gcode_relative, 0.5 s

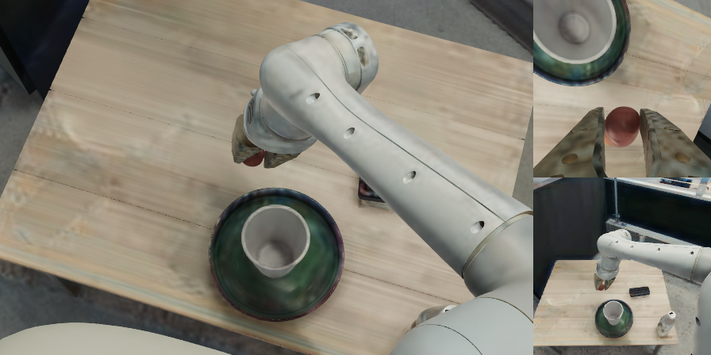R 543 75 214, -7 29 -96, -23 93 29, 33. Camera 128 -57 1289, 34 9 -94, 26 -96 0

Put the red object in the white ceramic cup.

G91 G1 X-34.4 Y-20.8 Z35.5 A-7.7 B12.7 C-13.6 S0.0
